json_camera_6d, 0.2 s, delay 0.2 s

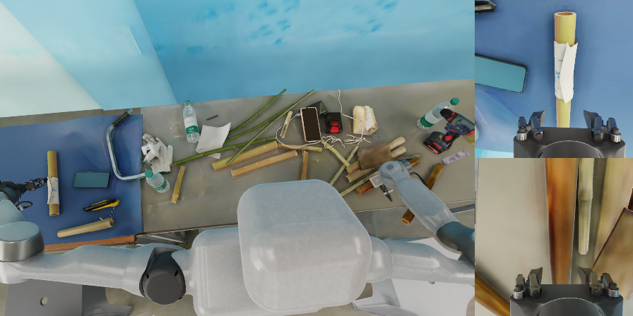R 690 81 1221, 46 9 89, -43 -85 31, 59. L -830 98 1122, -13 -15 98, -96 25 -8, 64. Camera 1198, -1 -34 -94
{"right": {"position": [0.690, 0.081, 1.221], "rotation": [-0.781, 0.517, 0.350, -0.426, -0.852, 0.305], "gripper": 0.059}, "left": {"position": [-0.830, 0.098, 1.122], "rotation": [0.237, 0.955, 0.178, -0.963, 0.255, -0.084], "gripper": 0.064}}

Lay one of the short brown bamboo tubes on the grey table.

{"right": {"position": [0.693, 0.081, 1.225], "rotation": [-0.779, 0.520, 0.349, -0.428, -0.849, 0.310], "gripper": 0.003}, "left": {"position": [-0.830, 0.098, 1.122], "rotation": [0.237, 0.955, 0.178, -0.963, 0.255, -0.085], "gripper": 0.064}}
